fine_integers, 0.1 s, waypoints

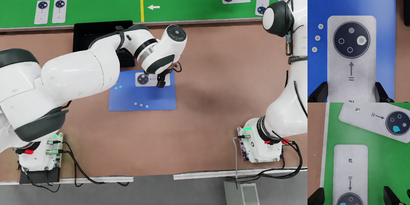R 784 -534 115, 1 -21 -98, -100 -9 1, 90. L 258 -47 115, 0 14 -99, 100 0 0, 73. Camera -158 -8 1029, 31 -1 -95, -4 -100 0
78426,-53444,11466,22031,-20064,2202,8960,25799,-4677,11452,-21510,-21436,-1598,7336

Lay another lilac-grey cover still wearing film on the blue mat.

79688,-53187,9830,21797,-20514,2217,8960,25666,-4801,11115,-21480,-21435,-1496,6024
